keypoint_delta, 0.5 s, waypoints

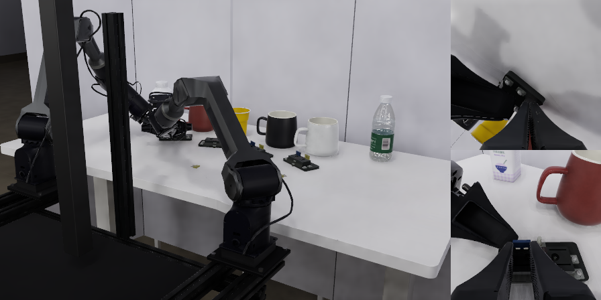R -169 469 1589, -2 39 92, 100 0 2, 16. L -191 478 1618, 71 69 -13, -37 53 76, 0. Camera 500, 0 32 95, 100 0 0

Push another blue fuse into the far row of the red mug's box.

R499498499488503499518502499 L494523496491509494492509495
